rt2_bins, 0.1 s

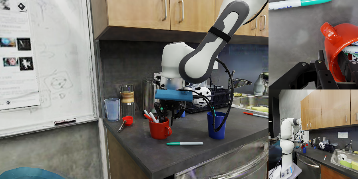R 443 254 68, 18 0 -98, 59 80 11, 29. Camera -104 641 313, 91 -39 -13, -40 -92 -6

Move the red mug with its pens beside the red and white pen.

0 128 128 128 128 128 128 182
